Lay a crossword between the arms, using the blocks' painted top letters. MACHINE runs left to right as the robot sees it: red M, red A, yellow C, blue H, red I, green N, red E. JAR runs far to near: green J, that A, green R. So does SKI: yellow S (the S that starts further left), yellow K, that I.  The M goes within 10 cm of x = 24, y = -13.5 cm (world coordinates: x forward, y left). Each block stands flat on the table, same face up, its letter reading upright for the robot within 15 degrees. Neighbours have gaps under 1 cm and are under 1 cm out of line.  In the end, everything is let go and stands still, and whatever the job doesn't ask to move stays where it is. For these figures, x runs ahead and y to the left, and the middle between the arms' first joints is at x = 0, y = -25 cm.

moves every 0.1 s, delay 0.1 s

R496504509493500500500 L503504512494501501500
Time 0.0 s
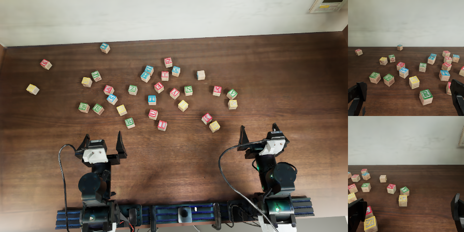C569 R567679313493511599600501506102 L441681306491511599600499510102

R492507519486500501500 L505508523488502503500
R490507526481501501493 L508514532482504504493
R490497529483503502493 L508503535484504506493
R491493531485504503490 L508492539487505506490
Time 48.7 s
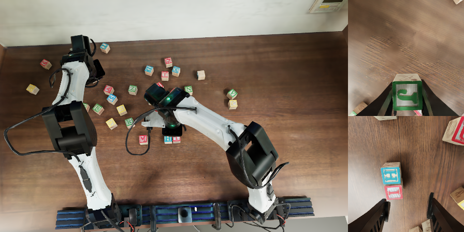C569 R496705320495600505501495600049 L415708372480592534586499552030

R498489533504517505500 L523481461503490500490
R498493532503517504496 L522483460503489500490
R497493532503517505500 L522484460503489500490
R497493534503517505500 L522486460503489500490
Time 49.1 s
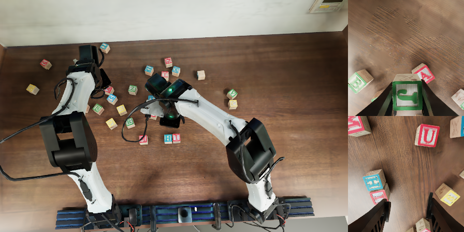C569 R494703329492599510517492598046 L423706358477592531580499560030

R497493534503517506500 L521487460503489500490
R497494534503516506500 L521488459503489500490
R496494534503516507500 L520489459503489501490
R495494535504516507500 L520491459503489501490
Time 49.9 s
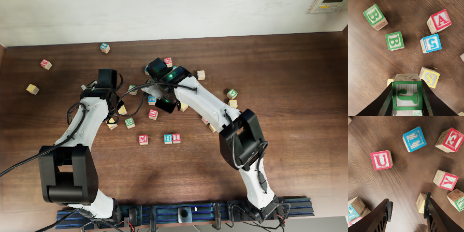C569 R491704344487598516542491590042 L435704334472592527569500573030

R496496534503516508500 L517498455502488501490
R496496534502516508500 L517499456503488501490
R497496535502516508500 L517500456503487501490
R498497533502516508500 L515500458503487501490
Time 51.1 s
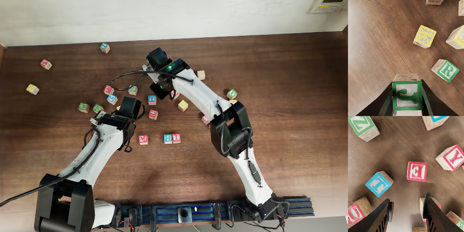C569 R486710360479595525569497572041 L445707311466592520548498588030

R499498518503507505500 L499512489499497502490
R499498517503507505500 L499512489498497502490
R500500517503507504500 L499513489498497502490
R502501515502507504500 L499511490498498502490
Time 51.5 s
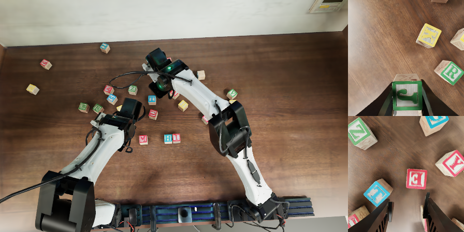C569 R484710363476593528572498570041 L445709311465592519545498589030

R504501512501506502500 L499508490
R505500510500505502500 L499506491
R506499510500504501500 L499505491
R506499509501504501500 L499505491
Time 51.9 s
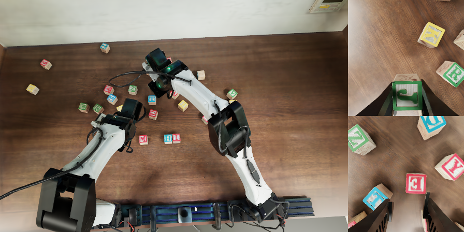C569 R483711364476593529573498568041 L445710310465592518544499590030

R505497510501503501500 L500503493
R505496509501503501500 L500501497
R502496507
R501498503
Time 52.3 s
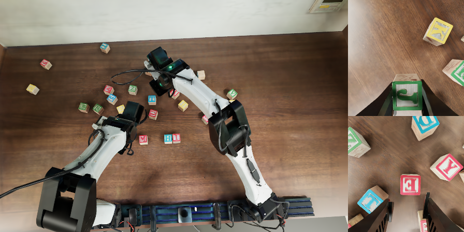C569 R485711366476592530575499566041 L445711308464592517544501590030

hold
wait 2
R498506501 L501505500
R496512503 L501511500
R495518504500499500500 L501516499
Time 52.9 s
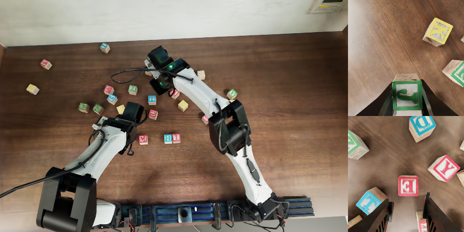C569 R484711366476592530576499565041 L445712308464591518544500590030

R494518505 L500517498
R495515505 L499518497
R494509505 L499516496
R495503504 L499511497
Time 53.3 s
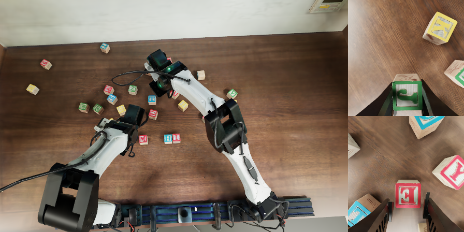C569 R484718368476593529576499565041 L445716309464591519544498590030

R495502504 L499510497
R495503504 L500510499
R495506504 L499512498
R495508503 L499512498
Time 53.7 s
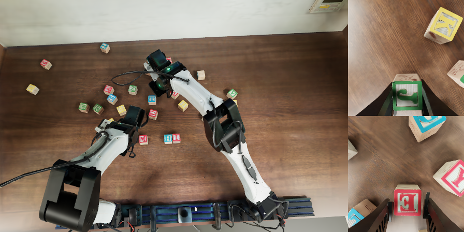C569 R483719369476593529576499565041 L445718309464591519544498590030

R496507502 L499511498
R496503502 L499508498
R496500502 L499506497
R496498501 L499505497
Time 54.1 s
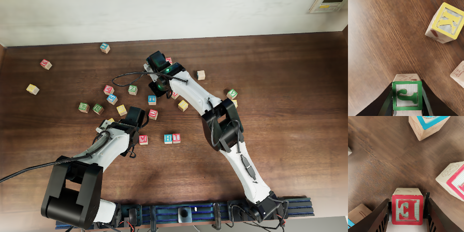C569 R482722369476593529576499565041 L445720309464591519544499590030

R497498501 L499505498
R497499500 L499504498
R497499500 L499503499
R498499500 L500502499
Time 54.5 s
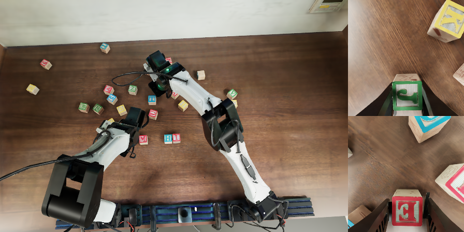C569 R482721370476593529576499565041 L445721308464592518544500590030

hold
hold
hold
hold
R500500499500499500472 L500500500500500500521
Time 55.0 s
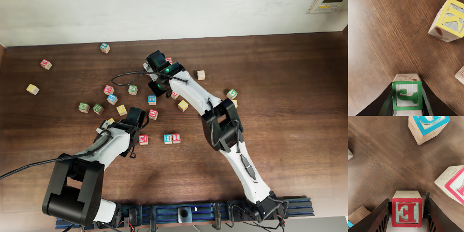C569 R482721370476592530576499565041 L445722308464592517544501590030

R500500499500499500472 L500500500500500500521
R500500499500499500485 L500500500500500500514
R501500499500499499485
R501501499500500499485
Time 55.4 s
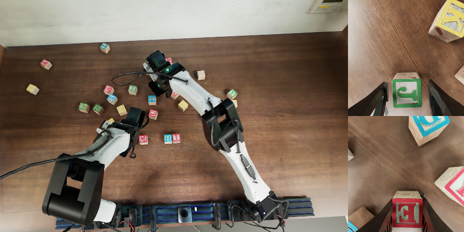C569 R482721370475592530575499566029 L445722308464592517544501590049

hold
R500492502500500500490 L501489505502501499500
R498483504501500501490 L502479510504501499500
R496468505503500502490 L502464511505501498500
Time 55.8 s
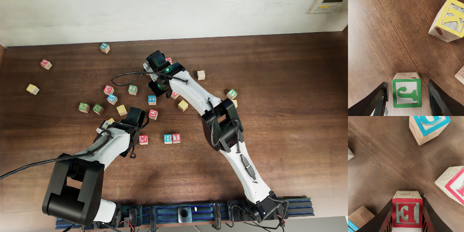C569 R482720370476592530575499566029 L445721307463592516544502590049

R496457505505500503490 L503451515506501498500
R502456501504496503490 L501448522505507497500
R507451500505491503490 L499452527501514496500
R513443498504487502490 L494458532498521495500
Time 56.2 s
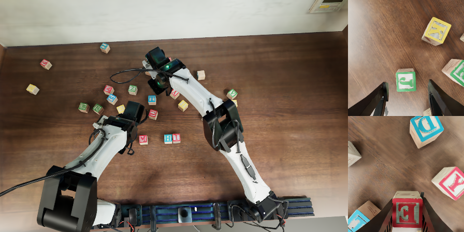C569 R482716369475592529573499569029 L445709310464592517548502588049

R522440496502485501490 L491463537496525494500
R528448496502483501490 L489471540494528494500
R529454497504482503490 L489480542493530494500
R531461492504481503490 L488488542492531494500
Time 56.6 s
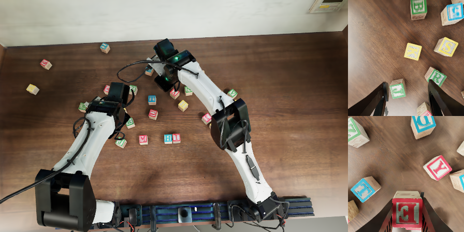C569 R491706368472593522562500578029 L439700322472594519566505575049

R532468487502481502490 L488490542493532493500
R532475485502480502490 L488492543494532493500
R532480484502480502490 L488492544495532493500
R533482484502480502490 L488494544497532493500
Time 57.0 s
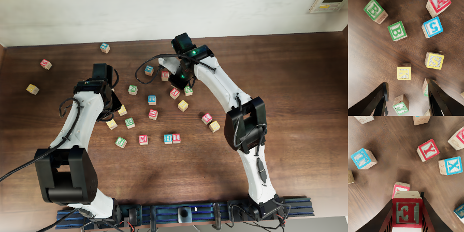C569 R503703364469594516548501588029 L434699335481597516584507554049

R532481485502480503490 L487494545498532493500
R532481485502480504490 L487495544498532493500
R532483483502480504490 L487496545499532493500
R532485483503480504490 L487497545501532493500
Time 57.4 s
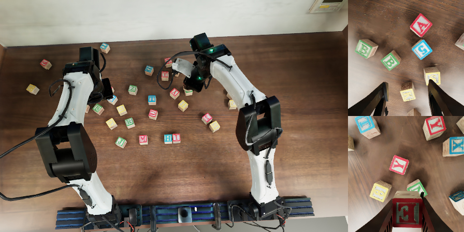C569 R514703361466594509532503595029 L427700349490598515596505528049

R532486483503480504490 L486497544502532493500
R528486484503480505490 L488497540502531493500
R525486486504480505490 L489497538503531493500
R514494488504481505490 L499505527503529494500
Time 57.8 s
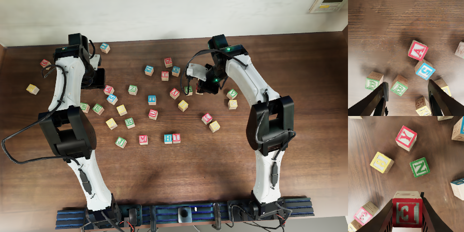C569 R525704358463593502515504599029 L422702361499599513600501500049

R505500490504483504490 L508511516503525496500
R499503490503486503490 L513512508501521497500
R498502492502490502490 L512509506501516497500
R498503495502492502490 L512512504500513497500
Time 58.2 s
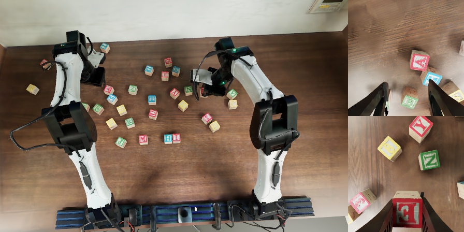C569 R527706356461592499502502600029 L422705364502599513598500482049

R499504496502494502490 L514512504500511497500
R499506495500495502490 L514511503500510497500
R499506495499496501490 L513512501499509496500
R499506496499496501490 L512513500499508496500
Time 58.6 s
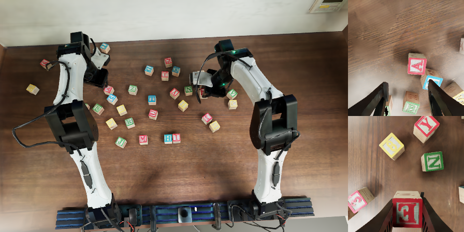C569 R527708355461592499495499600029 L424708365502599513596501472049

R499508495499497501490 L511513500499507496500
R499511495499497501490 L512512501499507496500
R499510494498498501490 L511509501499506496500
R499507495497498501490 L510507501500504496500
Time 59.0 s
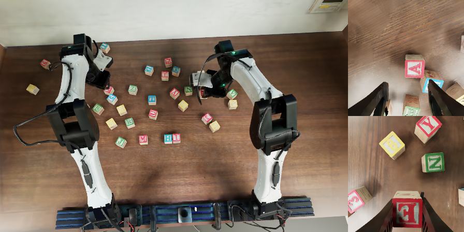C569 R527709355461592499492498600029 L425710365503599511595501468049

R499506495497499501490 L509504501500503496500
R499505496 L508503501500503496500
R499504496 L508502501500502496500
R499504496 L508502501500502496500
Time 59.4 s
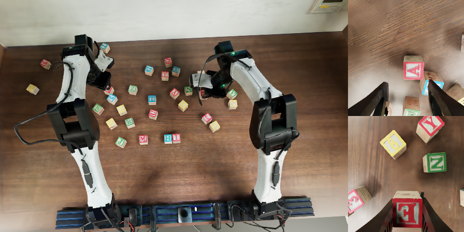C569 R527709355461592499491498600029 L425711365503599511594501467049

R499504496 L507502501500502497500
R500502497 L505501501
R500501498 L503500501
hold
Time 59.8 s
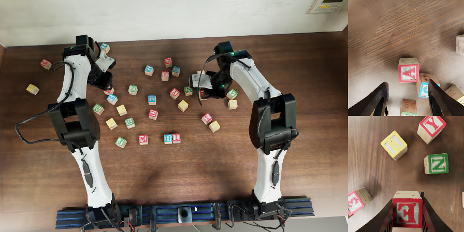C569 R527710355460592498491499600029 L427712365506599511594498465049

hold
L499498501
L499498501
L499498501
L499498501
L499498501
L499498501
L499498501
R501503500 L500502502
R502505500 L500505502
R502506500 L501508502501499500500
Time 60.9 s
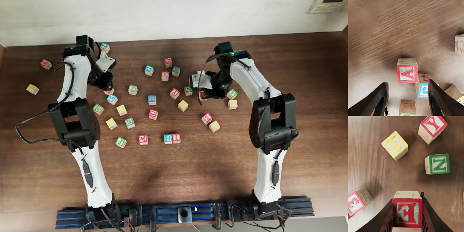C569 R527710355460592497491500600029 L428712365506599511594498465049

R502505500 L501510502
R501504501 L502513498
R500504502 L503516496
R500504503 L503517495497498499500
